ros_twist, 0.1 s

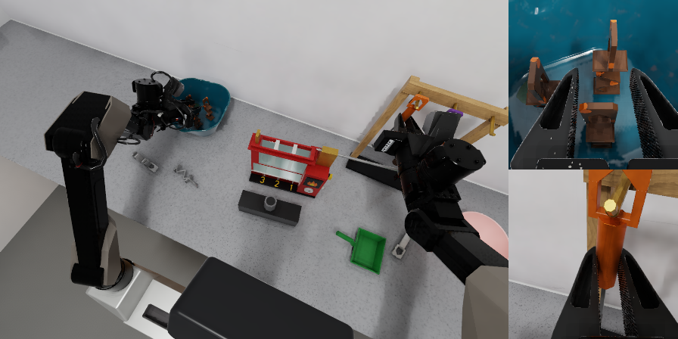R 559 -156 298, 95 28 -13, 28 -96 -1, 16. L 523 403 99, 85 -24 -47, -28 -96 -1, 36. Camera 128 4 727, 38 18 -91, 42 -91 0

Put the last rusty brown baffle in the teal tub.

right_twist: {linear: {x: 0.003, y: -0.001, z: 0.003}, angular: {x: 0.00, y: 0.00, z: 0.00}}
right_gripper: {position: 0.000}
left_twist: {linear: {x: 0.000, y: 0.000, z: 0.000}, angular: {x: 0.00, y: 0.00, z: 0.00}}
left_gripper: {position: 0.036}
